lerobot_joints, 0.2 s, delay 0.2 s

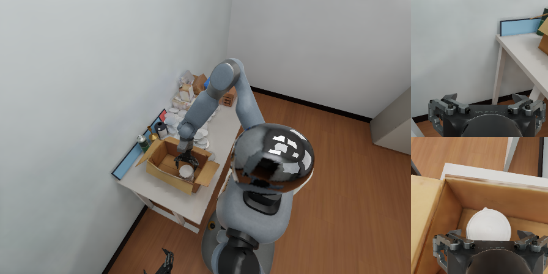R joints -102 -70 40 113 77 7 -29, 365 -126 125, -7 33 -94, 99 16 -1, 102. L joints 108 -80 -72 -136 -13 35 44, 306 318 113, 78 -23 -57, -28 -96 1, 103. Camera 78 240 1071, 24 -55 -80, -92 -40 0
{"right_j1.pos": -102.1, "right_j2.pos": -70.5, "right_j3.pos": 40.0, "right_j4.pos": 113.2, "right_j5.pos": 76.8, "right_j6.pos": 6.6, "right_j7.pos": -29.0, "right_grip.pos": 99, "left_j1.pos": 108.1, "left_j2.pos": -80.2, "left_j3.pos": -72.3, "left_j4.pos": -136.2, "left_j5.pos": -13.4, "left_j6.pos": 34.8, "left_j7.pos": 44.3, "left_grip.pos": 100}

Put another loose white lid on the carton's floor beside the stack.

{"right_j1.pos": -100.0, "right_j2.pos": -69.8, "right_j3.pos": 40.5, "right_j4.pos": 113.5, "right_j5.pos": 77.2, "right_j6.pos": 5.6, "right_j7.pos": -31.5, "right_grip.pos": 100, "left_j1.pos": 108.1, "left_j2.pos": -80.2, "left_j3.pos": -72.3, "left_j4.pos": -136.2, "left_j5.pos": -13.4, "left_j6.pos": 34.8, "left_j7.pos": 44.3, "left_grip.pos": 100}
